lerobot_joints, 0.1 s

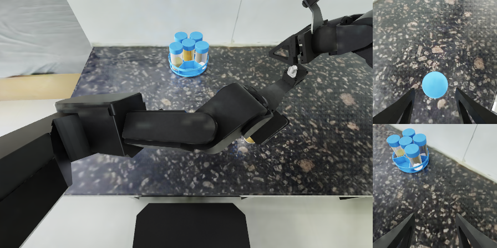R joints -51 56 55 -100 -71 2 45, 623 -231 169, 58 48 -65, 62 -78 -2, 56. L joints 50 -5 -84 116 37 42 -69, 426 -153 134, 38 -60 -71, -85 -53 0, 56. Torso joints 60. Base. Camera 219 25 458, 50 0 -87, 0 -100 0
{"right_j1.pos": -51.1, "right_j2.pos": 56.2, "right_j3.pos": 55.2, "right_j4.pos": -99.7, "right_j5.pos": -71.3, "right_j6.pos": 2.1, "right_j7.pos": 45.0, "right_grip.pos": 56, "left_j1.pos": 50.0, "left_j2.pos": -5.5, "left_j3.pos": -83.7, "left_j4.pos": 116.5, "left_j5.pos": 36.7, "left_j6.pos": 42.3, "left_j7.pos": -69.4, "left_grip.pos": 56, "t1.pos": 60.0, "forward.pos": 0.0, "left.pos": 0.0, "turn_left.pos": 0.0}

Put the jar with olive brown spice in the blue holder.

{"right_j1.pos": -51.1, "right_j2.pos": 56.2, "right_j3.pos": 55.2, "right_j4.pos": -99.7, "right_j5.pos": -71.3, "right_j6.pos": 2.1, "right_j7.pos": 45.0, "right_grip.pos": 57, "left_j1.pos": 50.0, "left_j2.pos": -5.5, "left_j3.pos": -83.7, "left_j4.pos": 115.8, "left_j5.pos": 36.8, "left_j6.pos": 41.9, "left_j7.pos": -68.7, "left_grip.pos": 57, "t1.pos": 60.0, "forward.pos": 0.0, "left.pos": 0.0, "turn_left.pos": 0.0}
